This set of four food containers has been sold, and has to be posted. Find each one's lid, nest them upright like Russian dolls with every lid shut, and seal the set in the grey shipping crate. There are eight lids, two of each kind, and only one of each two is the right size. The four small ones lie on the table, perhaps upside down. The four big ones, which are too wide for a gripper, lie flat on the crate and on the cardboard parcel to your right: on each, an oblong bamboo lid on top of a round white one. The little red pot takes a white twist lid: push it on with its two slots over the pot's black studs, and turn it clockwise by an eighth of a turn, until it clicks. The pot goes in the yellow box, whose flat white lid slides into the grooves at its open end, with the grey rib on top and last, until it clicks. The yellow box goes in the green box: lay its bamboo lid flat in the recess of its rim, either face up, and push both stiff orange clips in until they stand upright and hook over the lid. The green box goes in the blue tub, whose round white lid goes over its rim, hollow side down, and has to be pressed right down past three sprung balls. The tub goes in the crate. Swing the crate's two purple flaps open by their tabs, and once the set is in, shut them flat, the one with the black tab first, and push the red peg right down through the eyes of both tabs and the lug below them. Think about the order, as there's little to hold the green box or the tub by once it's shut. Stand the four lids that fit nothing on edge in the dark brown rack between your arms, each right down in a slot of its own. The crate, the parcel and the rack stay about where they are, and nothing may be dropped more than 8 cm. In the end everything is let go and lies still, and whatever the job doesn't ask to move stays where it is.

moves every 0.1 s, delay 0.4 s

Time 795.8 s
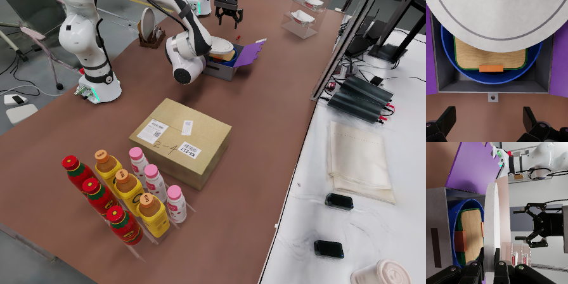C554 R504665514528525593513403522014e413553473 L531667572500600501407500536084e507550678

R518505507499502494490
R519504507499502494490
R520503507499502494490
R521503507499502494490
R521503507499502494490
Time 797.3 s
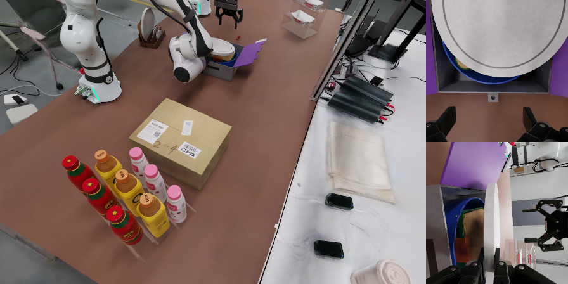C554 R507672524532525591514403521014e418556477 L531667572500600501407500536084e507550678

R502500498
hold
R499498500
R498497500
R498497501
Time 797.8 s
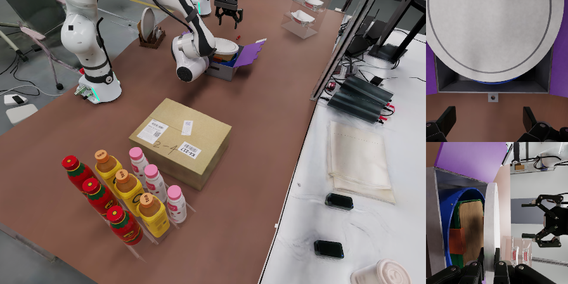C554 R512672524534524591509403523014e419557478 L531667572500600501407500536084e507550678

R498497501
R498497501
R498497500
R498498500
R498498500
R499499500
R499499499
R500501503
R501504508
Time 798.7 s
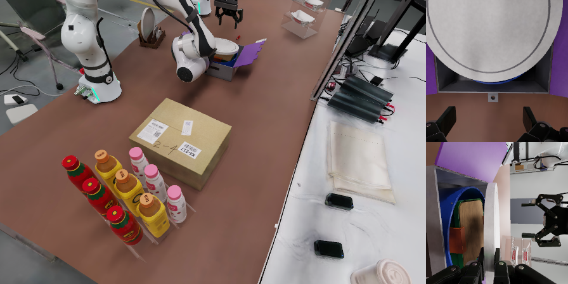C554 R512672524534524591509403522014e420557478 L531667572500600501407500536084e507550678

R502506512501501500490
R503509515
R503512516
R504514516
R504513511
R504511507
R505509504
R506507503
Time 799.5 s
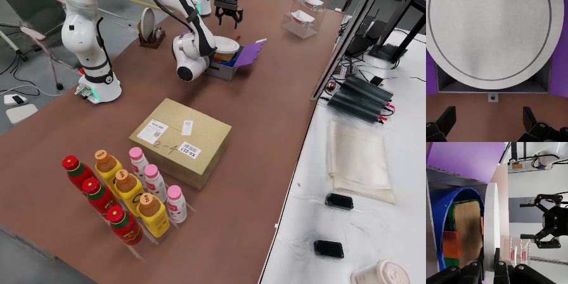C554 R512672528535522591509403520014e420558479 L531667572500600501407500536084e507550678

R506508503
R506511503
R505513502
R504514502
R504514501
R504513501
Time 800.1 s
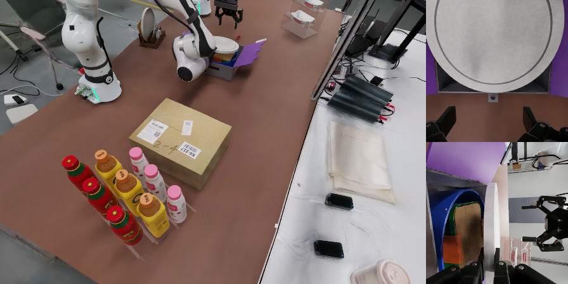C554 R512674529535522591509402520014e421559480 L531667572500600501407500536084e507550678

R504512501
R504511500
R503508499
R502506498
R502504498
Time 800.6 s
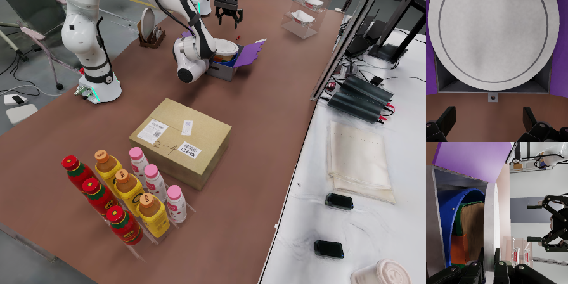C554 R512677530535523591509403521014e423560481 L531667572500600501407500536084e507550678

R502503498
R502503498
R502503498
R502503498
R502503498
R502503498500500499514
R501502499500500499510
R500502499500500500510
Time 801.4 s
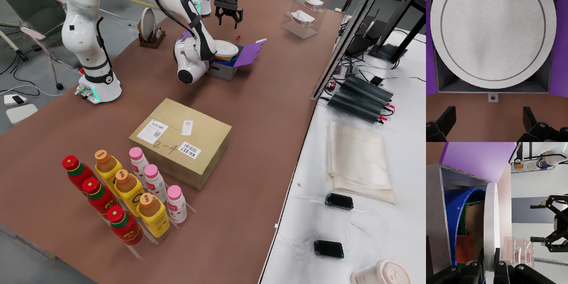C554 R512678529535523591509403521014e424561481 L531667572500600501407500536084e507550678

hold
hold
R499498502
R499498502
R499498502
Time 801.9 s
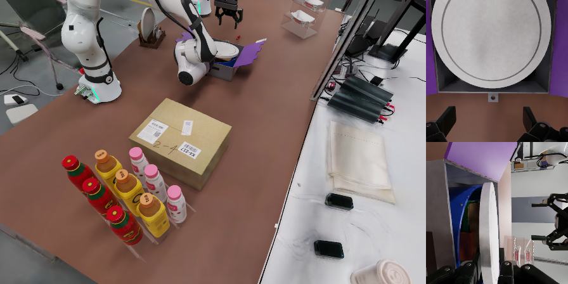C554 R513680528535523591509403521024e425562480 L531667572500600501407500536084e507550678

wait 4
R498499498
R497499495
R496500493501500500500
R495500490
R494501488
R493502487
R491503487501499500505
R489504487501498499505
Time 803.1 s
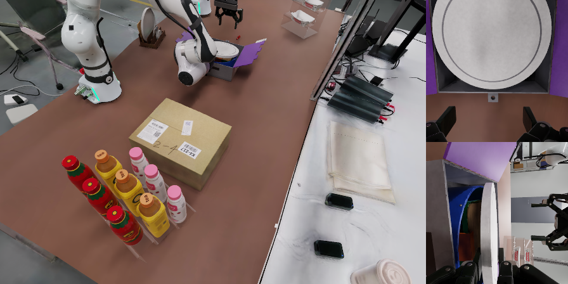C554 R513679529535522591509403521024e426562480 L531667572500600501407500536084e507550678

R487504486500498500506
R486503486
R487502488
R487500489
R486499489
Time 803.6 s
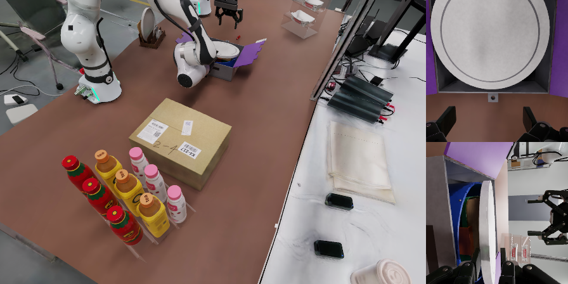C554 R513678526537520591508402518029e426562479 L531667572500600501407500536084e507550678

R485498488
R485497489
R486497491
R486497494
R487497496
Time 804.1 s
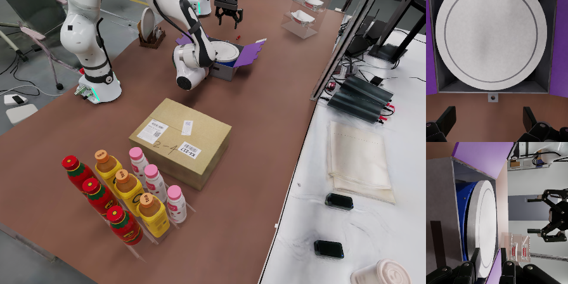C554 R513678522537520591508402518030e426562478 L531667572500600501407500536084e507550678

R487497496
R489497496
R493497497
R496498499
hold
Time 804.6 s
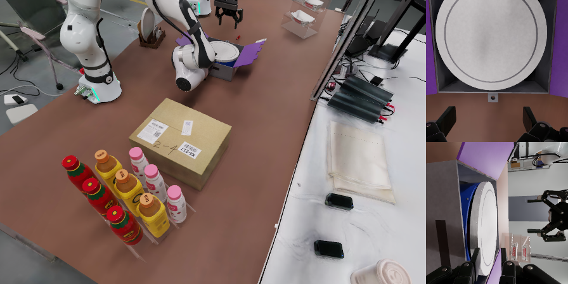C554 R511678521536520591508402519030e426562477 L531667572500600501407500536084e507550678

hold
R501503500
R502503500
R502503500
R502503500
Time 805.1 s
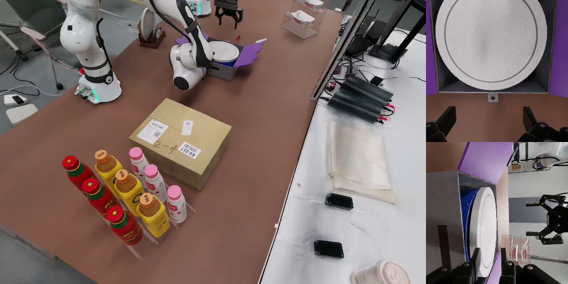C554 R509677520535521591508402519030e424560476 L531667572500600501407500536084e507550678

R502503500
R502503500
R502503500
R502503500
R497494489 L496506488500500500478
R492486477 L492511476499500500478
R492484475 L491512474500500500479
R490475469 L490516468500500500472
R486470467 L491518464501499500478
R483467465 L493519461501499499479
R481465463503502501500 L493520459501499498470
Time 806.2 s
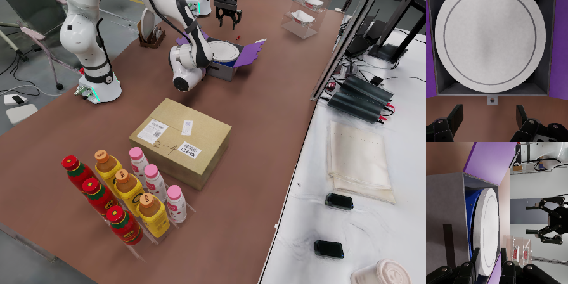C554 R508677515534522591508403521030e422559475 L529668570499600500407500537063e507551677

R480464463503502501500 L494520459501499498477
R479465464503502501500 L494520460501499498478
R480466464502502502500 L496521464502499497475
R480466464502502502500 L498521467502499497483
R481466466502501502500 L500521471502498497484
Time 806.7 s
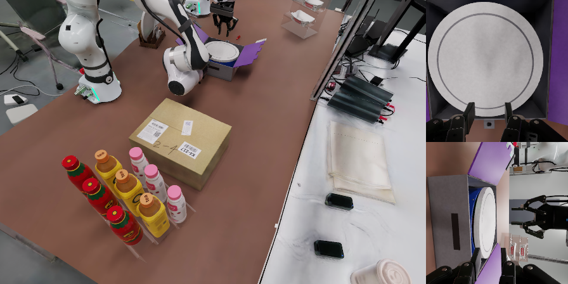C554 R504671503534522591506402521030e418556471 L524672561498600499407498537033e510555670

R482467468503501501500 L504521480503498497500
R484470471503502501500 L507521487503498496500
R486474475502502502500 L509519493503499496500
R489479483502501502500 L509515496502499496500
R493484492 L508514496502499496499
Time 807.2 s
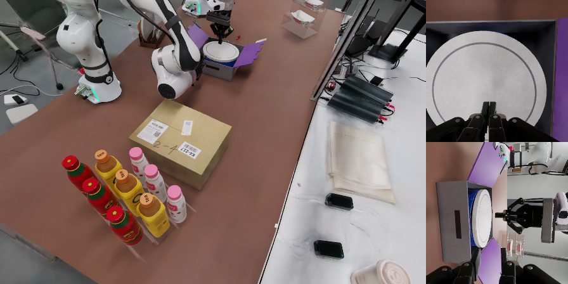C554 R498662488534522591506402521030e410552466 L520678550496600497407497538000e513562662

R496487498 L507514495501499496499
R498490502 L506516494501499496499
R498491502 L506518494501499496499
R499491502 L506516494501499496499
R499491502 L506512494501499496499
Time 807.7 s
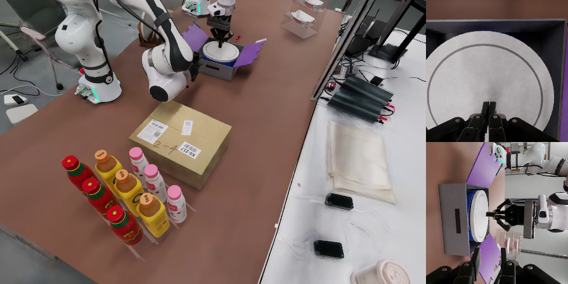C554 R494656479535521591506402521030e405551463 L521682550496600499407497537000e514565659

R499492501 L506509494501499495499
R499493501 L506507494501499495499
R499496501 L504506493501499495499
R498498501 L503506492501499496499
L501506491501499497499
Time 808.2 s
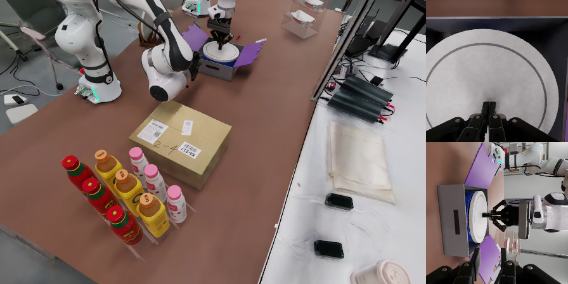C554 R494655479534521592507402520030e405550463 L521685550496600499407496537000e515566658

R499502500 L501506491501499497499
R500502499 L502506492501499497499
R501502499 L502505492501499497499
R501502499 L502505493
R501502499 L501504493
